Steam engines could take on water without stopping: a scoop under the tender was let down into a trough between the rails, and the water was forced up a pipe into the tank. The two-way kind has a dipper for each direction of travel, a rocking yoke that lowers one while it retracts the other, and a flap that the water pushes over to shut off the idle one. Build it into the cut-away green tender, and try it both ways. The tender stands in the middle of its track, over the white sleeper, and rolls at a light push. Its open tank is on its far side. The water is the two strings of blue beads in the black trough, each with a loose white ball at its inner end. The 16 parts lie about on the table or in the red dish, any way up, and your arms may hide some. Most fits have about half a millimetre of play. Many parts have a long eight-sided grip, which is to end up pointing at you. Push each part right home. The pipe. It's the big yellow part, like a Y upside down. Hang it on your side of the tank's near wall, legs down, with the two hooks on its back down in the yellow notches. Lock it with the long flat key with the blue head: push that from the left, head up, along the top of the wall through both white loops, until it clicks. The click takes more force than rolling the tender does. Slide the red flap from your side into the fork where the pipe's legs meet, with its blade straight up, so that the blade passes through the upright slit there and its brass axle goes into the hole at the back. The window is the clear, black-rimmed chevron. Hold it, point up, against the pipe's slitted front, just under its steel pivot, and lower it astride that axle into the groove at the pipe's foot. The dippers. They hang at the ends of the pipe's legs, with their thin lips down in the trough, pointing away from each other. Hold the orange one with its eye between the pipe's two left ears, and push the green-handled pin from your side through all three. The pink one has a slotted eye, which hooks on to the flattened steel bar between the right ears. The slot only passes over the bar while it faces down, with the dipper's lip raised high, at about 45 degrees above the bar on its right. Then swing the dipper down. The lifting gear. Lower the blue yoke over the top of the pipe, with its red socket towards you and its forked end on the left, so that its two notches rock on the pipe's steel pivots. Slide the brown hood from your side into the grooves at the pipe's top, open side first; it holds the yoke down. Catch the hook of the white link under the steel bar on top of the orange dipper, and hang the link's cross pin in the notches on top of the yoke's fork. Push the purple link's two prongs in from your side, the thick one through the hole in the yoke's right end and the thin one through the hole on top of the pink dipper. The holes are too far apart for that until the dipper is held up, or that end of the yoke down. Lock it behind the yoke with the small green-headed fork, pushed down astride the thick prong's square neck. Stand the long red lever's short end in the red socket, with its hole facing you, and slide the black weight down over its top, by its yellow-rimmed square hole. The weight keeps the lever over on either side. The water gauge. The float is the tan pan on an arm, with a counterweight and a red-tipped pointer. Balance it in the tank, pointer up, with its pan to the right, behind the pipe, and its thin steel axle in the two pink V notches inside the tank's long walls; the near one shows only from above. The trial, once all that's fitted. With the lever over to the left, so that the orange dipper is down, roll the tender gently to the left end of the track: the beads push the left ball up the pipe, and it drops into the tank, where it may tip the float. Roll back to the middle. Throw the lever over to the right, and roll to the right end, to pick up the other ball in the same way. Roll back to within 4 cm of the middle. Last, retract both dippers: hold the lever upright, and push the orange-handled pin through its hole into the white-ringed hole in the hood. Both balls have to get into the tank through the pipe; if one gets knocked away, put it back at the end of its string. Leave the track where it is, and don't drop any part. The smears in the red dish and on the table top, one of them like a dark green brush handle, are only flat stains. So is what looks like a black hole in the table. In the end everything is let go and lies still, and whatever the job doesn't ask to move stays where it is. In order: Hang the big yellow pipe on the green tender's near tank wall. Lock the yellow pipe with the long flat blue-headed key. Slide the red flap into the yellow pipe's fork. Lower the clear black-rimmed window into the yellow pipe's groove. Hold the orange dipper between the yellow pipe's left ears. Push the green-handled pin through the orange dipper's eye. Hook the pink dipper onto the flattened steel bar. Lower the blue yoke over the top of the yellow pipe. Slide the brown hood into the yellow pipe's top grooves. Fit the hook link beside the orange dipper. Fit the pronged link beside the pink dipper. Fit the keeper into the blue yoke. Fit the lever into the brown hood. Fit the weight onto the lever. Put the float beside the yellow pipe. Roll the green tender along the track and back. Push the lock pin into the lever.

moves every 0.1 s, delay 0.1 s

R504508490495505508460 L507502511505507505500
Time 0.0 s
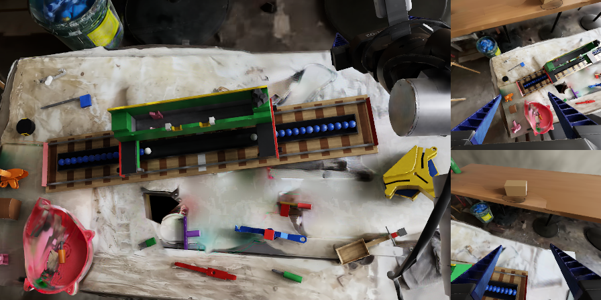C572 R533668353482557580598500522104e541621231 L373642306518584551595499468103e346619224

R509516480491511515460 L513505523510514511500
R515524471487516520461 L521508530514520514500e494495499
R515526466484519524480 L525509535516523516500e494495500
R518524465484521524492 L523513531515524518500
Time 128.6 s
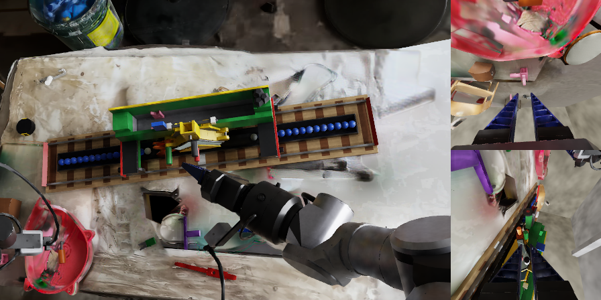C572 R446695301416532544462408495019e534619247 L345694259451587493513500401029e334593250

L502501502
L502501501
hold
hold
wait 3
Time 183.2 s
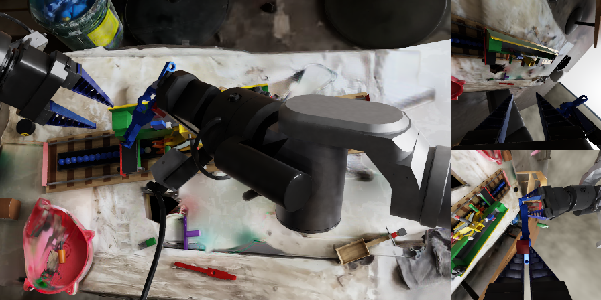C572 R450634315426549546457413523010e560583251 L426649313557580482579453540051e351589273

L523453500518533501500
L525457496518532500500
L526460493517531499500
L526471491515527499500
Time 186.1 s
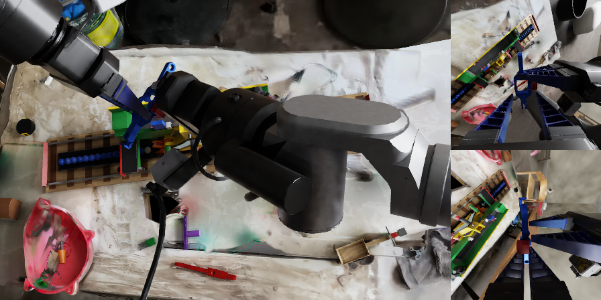C572 R450634315426549546457413523010e559582252 L448632305543587478575452454051e368580285

L499502502
L499502501
L500503500
L500502500
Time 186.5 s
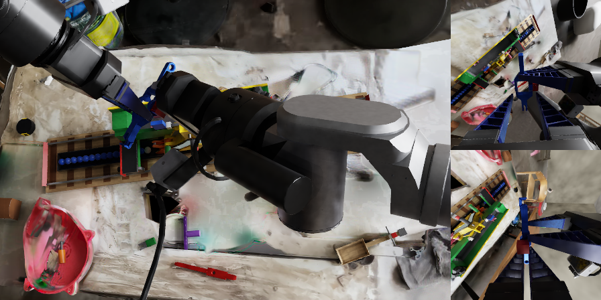C572 R450634315426549546457413523010e559582252 L448633305543588479575452454051e368580285

L500502500
L501502500
L501503499
L501503499
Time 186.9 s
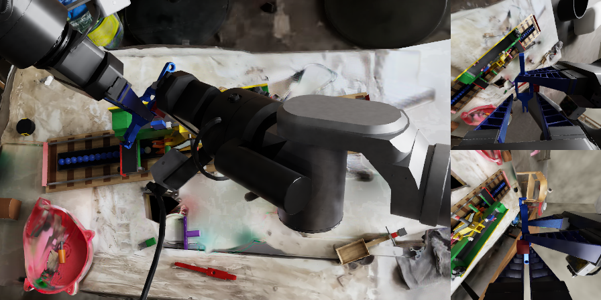C572 R450634315426549546457413523010e559582252 L448634305543588479575452454051e368581285

L501503499
L502503499
L502503499
L501503499
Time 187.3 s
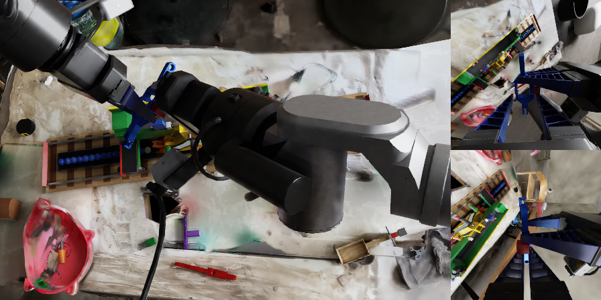C572 R450634315426549546457413523010e559582252 L449636304543588479575452454051e368581285

L501502500
L500501500500500500460
L500500500500500499460
L500500501500499500464
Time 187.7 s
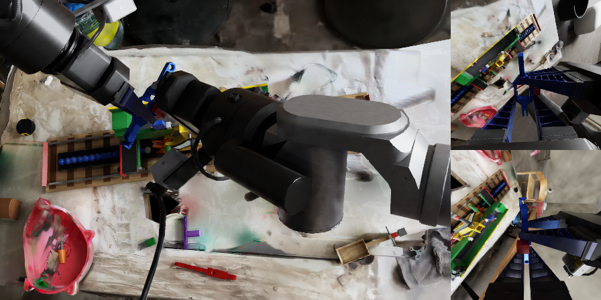C572 R450635315426549546457413523010e559582252 L449636304543588479575452454036e368582285

L499499501500499500465
L499499501500500500465
hold
hold
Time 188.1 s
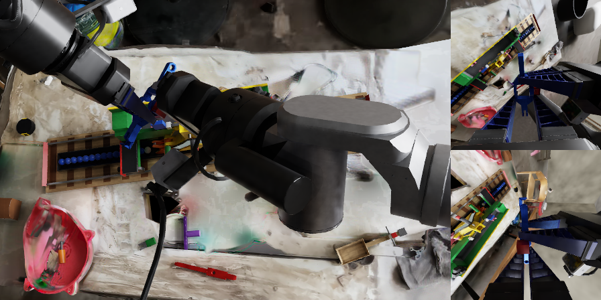C572 R450635315426549546457413523010e559582251 L449637304543588479575452454036e368582285

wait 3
R500499500500500500514
R500499500500500500513
R500500500500500500509
hold
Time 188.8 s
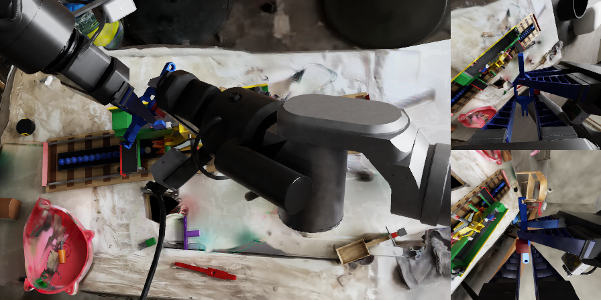C572 R450634315426549546457413523021e560581251 L449637304543588478575452454036e368582285

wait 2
R510495495
R519489489
R521488488
R518489487
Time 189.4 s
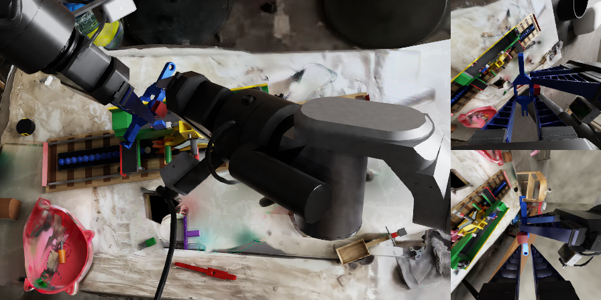C572 R455631313426549546457413522021e563577248 L449636304543588478575452454036e368582285

R511494493
R503499497
hold
hold
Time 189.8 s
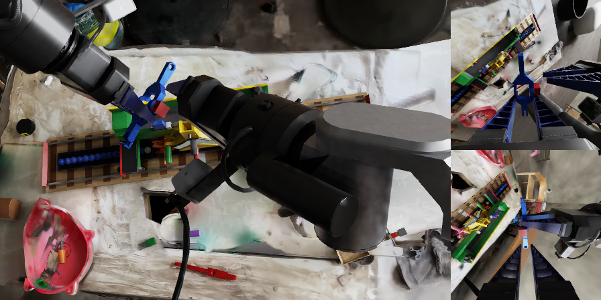C572 R459629310426549546457413523021e565573243 L449636304543588478575452454036e368582285

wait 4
R507506499498501505540
R514510499495501510540
R517520501493503511540
R513524501494505512540
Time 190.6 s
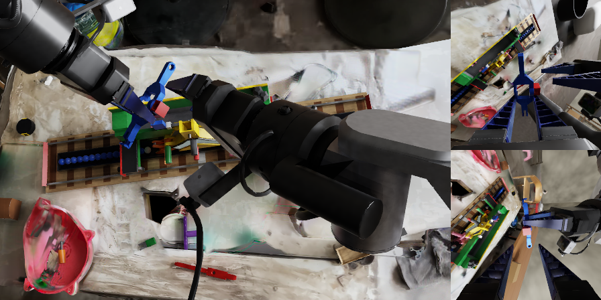C572 R462631309422543545466410527061e566576239 L449636304543588478575452454036e368582285

R510531499492507516536
R512536500491509517519
R513545501490514518506
R512551500489517519500
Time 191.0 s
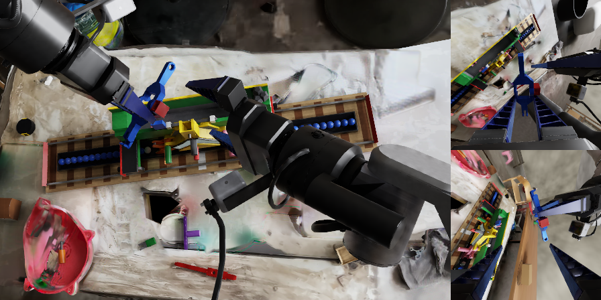C572 R465644309418528550492408538103e563594227 L449636304543588478575452454036e368582285

R512555499488520518500
R511555500489522516500
R510554499489522513500
R510553499489521511500
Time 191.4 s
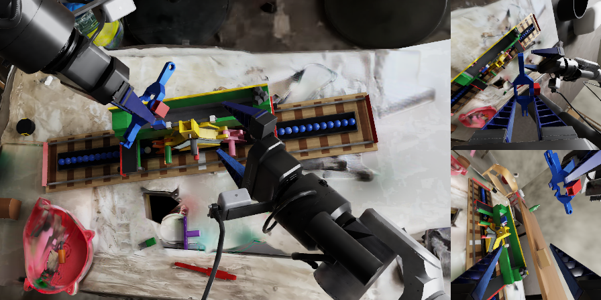C572 R469665309429516569528417549103e549616211 L449636304543588478575452454036e368582285

R509546500491519508500
R508542499491517506500
R506534499493513504500
R505528499495510502500
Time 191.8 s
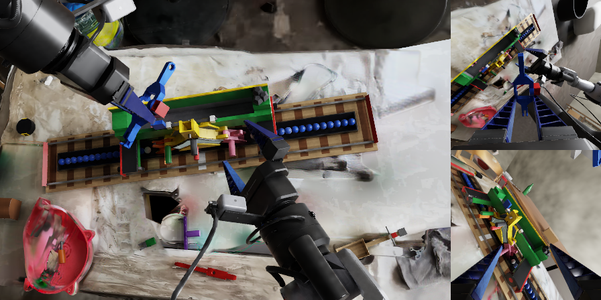C572 R472683309447519583550428548103e532627201 L449636304543588478575452454036e368582285

R503515500497505501500
R501505500
Re496501498
Re495501498
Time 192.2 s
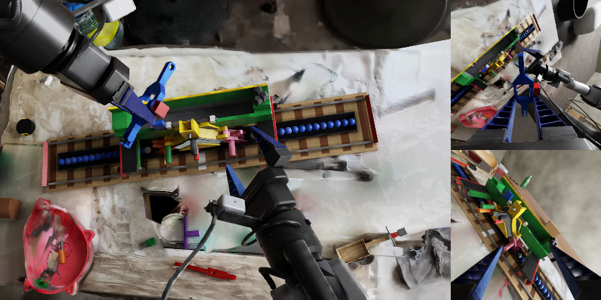C572 R473688308452521585554431548103e526629200 L449636304543588478575452454036e368582285

hold
hold
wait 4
L497517502506507503490
L494533504511515507490
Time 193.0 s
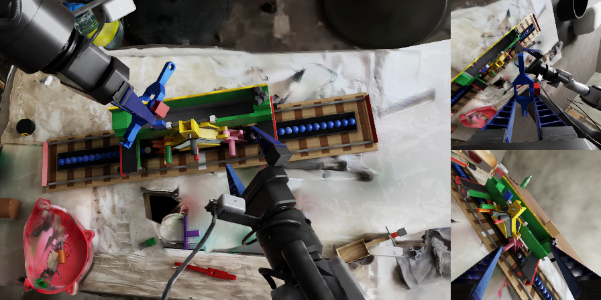C572 R473688309452521585554431547103e525629199 L449638305542588480574454452036e369582285

L495546502514523511490
L496552505518528512490
L498549506519529513490
L499544506518529514490
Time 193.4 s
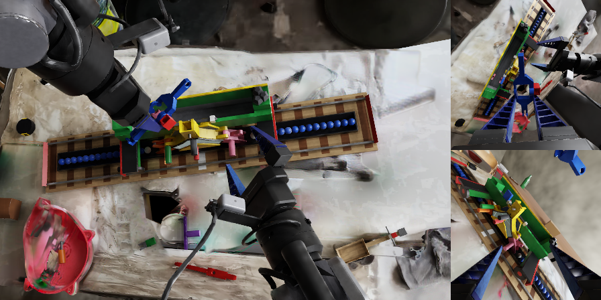C572 R473688309452521585554431547103e525629199 L445656309523597493557481420036e375585286

L503534507518529515490
L504528508518527515490
L507524507515523513490e525511501
L505525504512519512490e523514498
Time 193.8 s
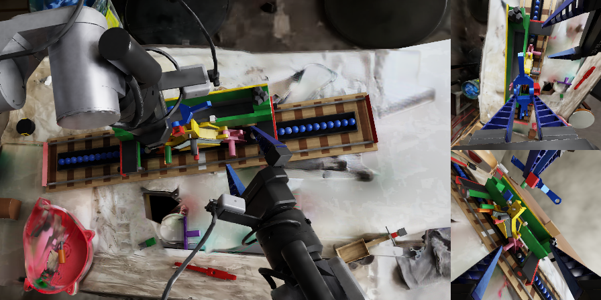C572 R473688309452521585554431547103e525629199 L446670315505599516522515404036e384587287

L503526500505510507490
L500526498500503503490
L499516499
L501507496
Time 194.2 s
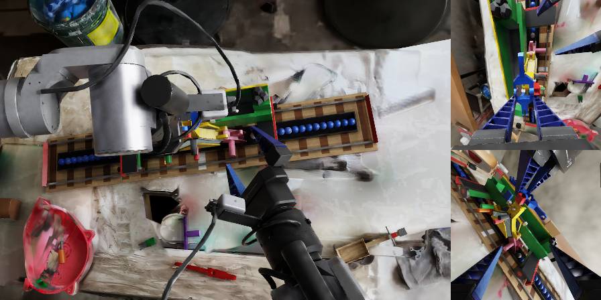C572 R473688309452521585554431547103e525629199 L447678316499597524508524403036e390592286

L502503497
L502502497
L502502497
L502502497
L502502497
L502502497
L502502497
L500502498
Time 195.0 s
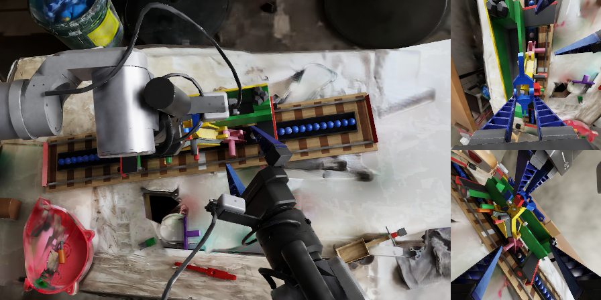C572 R473688309452521585554431547103e525629199 L447679316499597524508524403036e390592286

L500502498
L500501498
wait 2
L500501498
L500502497500499501490
L500502497
L500501498
hold
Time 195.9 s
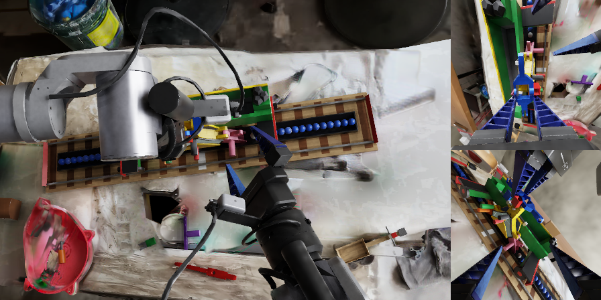C572 R473688309452521585554431547103e525629199 L447680315498597524508524403036e391593286

L500502499
L499503500
L500504500
L500503500
L500503499
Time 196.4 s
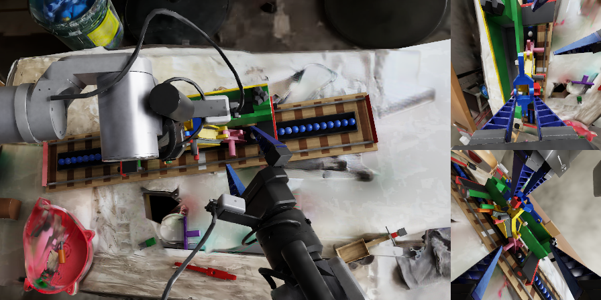C572 R473688309452521585554431547103e525629199 L447681315498597524508524403036e391593286

L500504499
L500504500
L501503500
hold
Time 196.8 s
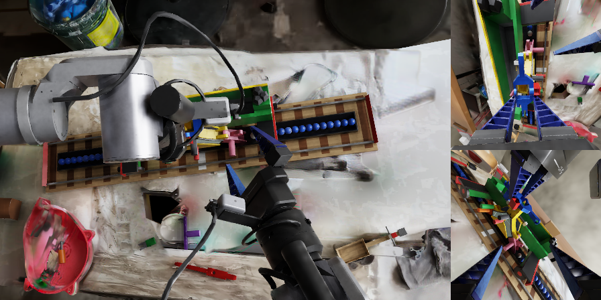C572 R473688309452521585554431547103e525629199 L447682315498597524508524403036e391594285

hold
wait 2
L500501501
L500500502
L500500503
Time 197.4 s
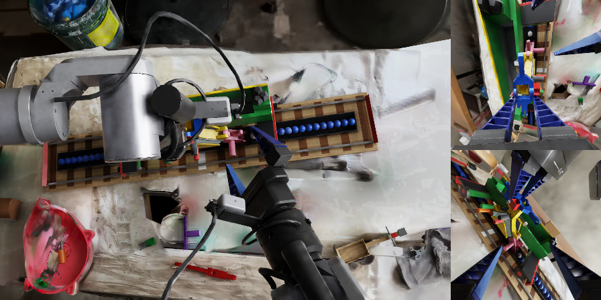C572 R473688309452521585554431547103e525629199 L447682315498597524508524403036e391594285

L500500503
L500501502497500499490
L499501501494500499490
L498501501492499499490
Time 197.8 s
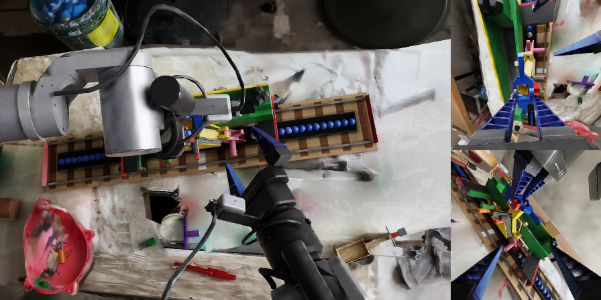C572 R473688309452521585554431547103e525629199 L447682316499598521507521402036e392594285

L498502501491499499490
L498504501491499499490
L498505500491499500490
L500502500494499499490
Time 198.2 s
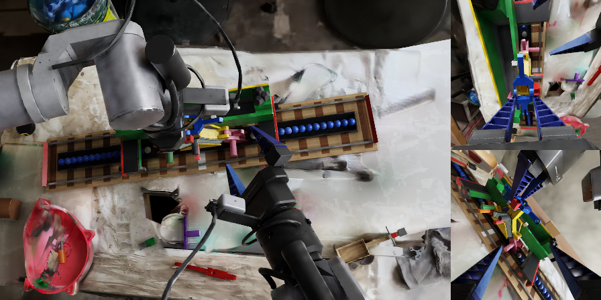C572 R473688309452521585554431547103e525629199 L447683315500600507507507401036e393593285

hold
hold
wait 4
L499502501499499501490
L499503501
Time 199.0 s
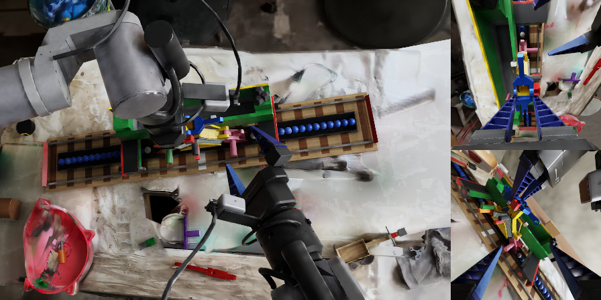C572 R473688309452521585554431547103e525629199 L447684315500600503508503400036e395594285

L500504500500500502490
L501504500
hold
L500501500
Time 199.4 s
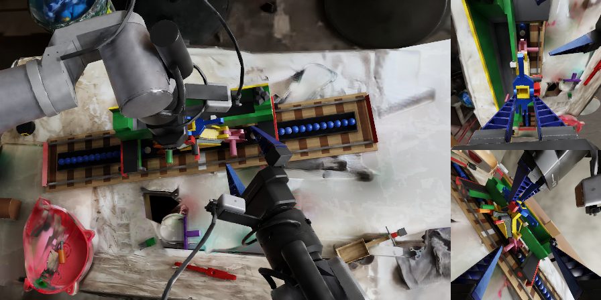C572 R473688309452521585554431547103e525629199 L447685315499600503509503400036e397594285

L500502500500501501490
L500503500
L501503500500500502490
L501503500
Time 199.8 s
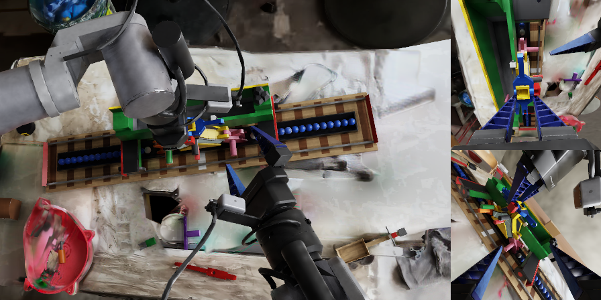C572 R473688309452521585554431547103e525629199 L447686315498600502509503400036e398595285

hold
L500502500
L500503500500501501490
L500504500
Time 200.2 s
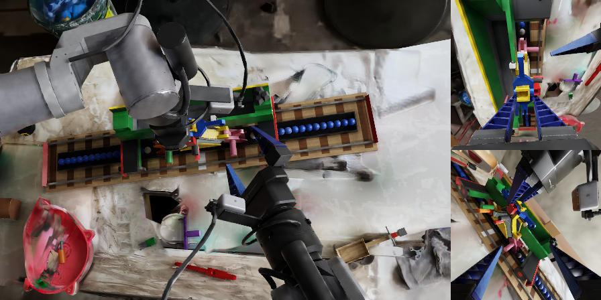C572 R473688309452521585554431547103e525629199 L447687315497600502509503400036e399595284

L500504500500501502490
L500503500
hold
hold
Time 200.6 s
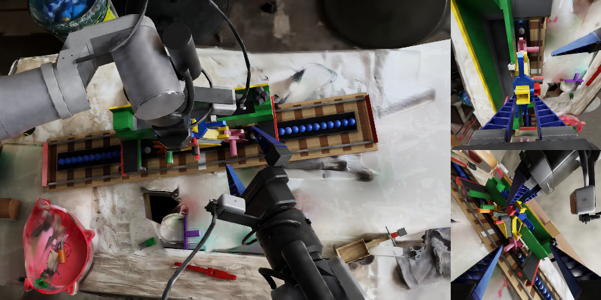C572 R473688309452521585554431547103e525629199 L447688315495600502508503400036e401596284

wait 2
L500501499500500501514
L500501500500500501510
L500501500501500500507
hold
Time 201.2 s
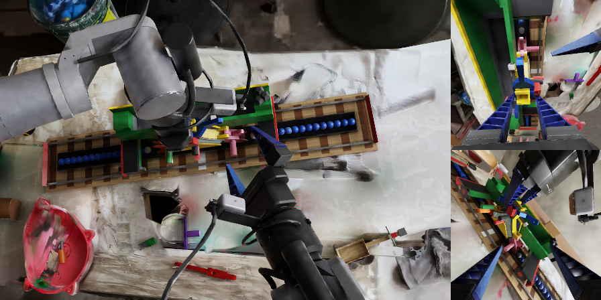C572 R473688309452521585554431547103e525629199 L447688315495600502508503400045e401596284

hold
L498500500
L497485500
L496470499
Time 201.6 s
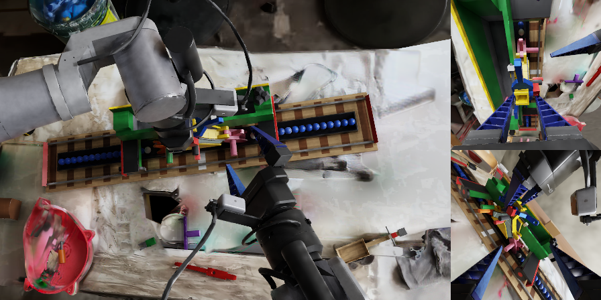C572 R473688309452521585554431547103e525629199 L447687315495600502508503400045e400595284

L485473498503495499500
L473486494504491499500
L460498487504489499511
L458502484505487498511
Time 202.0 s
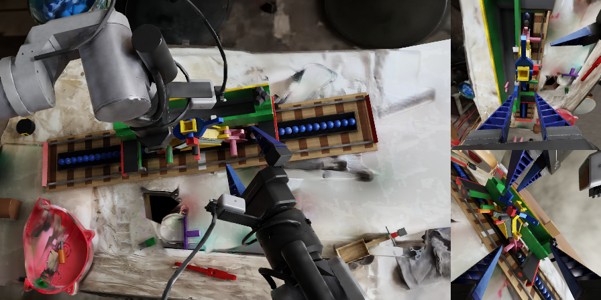C572 R473688309452521585554431547103e525629199 L439679314496600506519507402047e387592286

L452505480506484497506
L450506478506482497500
L448508475504481497500
L449507475504481496500e448504466
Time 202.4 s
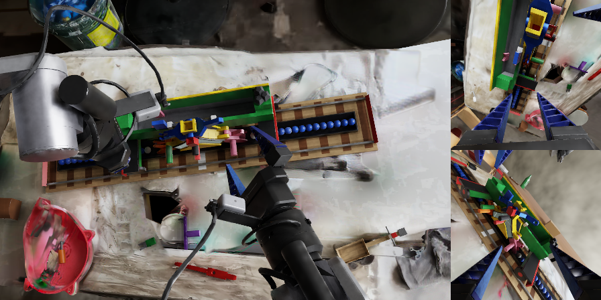C572 R473688309452521585554431547103e525629199 L418681307497599515544514412055e364592279

L448506476504481496500e450500462
L449507475503480495500
L448506477502480495500
L447506477500480496500
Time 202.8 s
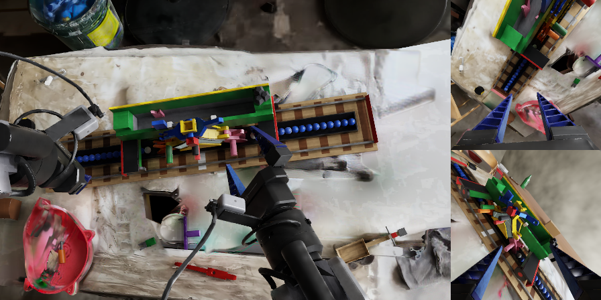C572 R473688309452521585554431547103e525629199 L396684299499598520570515430055e343589265

L447506479500480496500
L446506479500480495500
L445506479500479495500
L445505479500478495500
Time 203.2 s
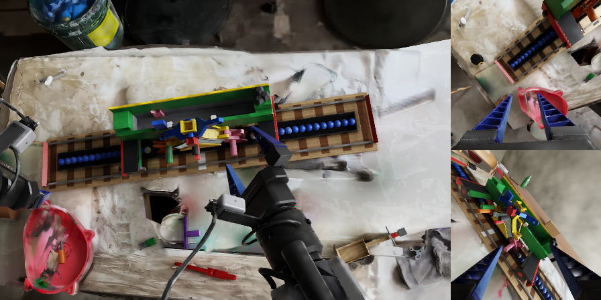C572 R473688309452521585554431547103e525629199 L374686291501598520588508454055e330580250

L446506479499478494500
L446507480499478494500
L453511485499481496500
L460515486499484497500
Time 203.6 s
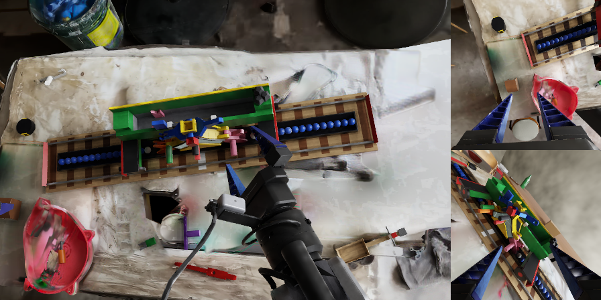C572 R473688309452521585554431547103e525629199 L353689285505598520599498484055e325569240

L477519493500491498500
L486522496499496500500
L500514499
L499505499
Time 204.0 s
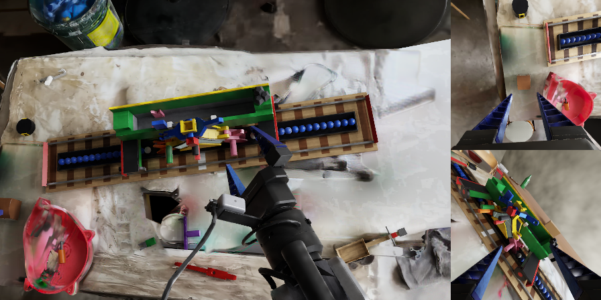C572 R473688309452521585554431547103e525629199 L345696283505598520600496496055e325571239

L501501500
L502501499
L502501499
L502501499
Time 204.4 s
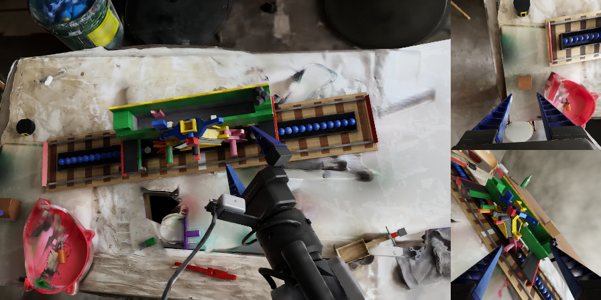C572 R473688309452521585554431547103e525629199 L344697283505598520600496496055e325572239

L502501499
L502501499
L502501499
L502501499
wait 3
